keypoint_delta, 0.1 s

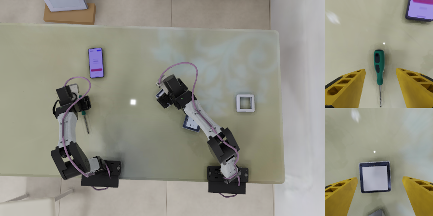R 30 1345 247, -27 91 31, 71 -2 70, 93. L -407 1365 196, -7 95 29, 97 0 24, 63. Camera 1422, 0 99 12, 100 0 0

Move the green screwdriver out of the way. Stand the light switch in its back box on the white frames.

R493505497498500490502502499 L500500500496500499504500501
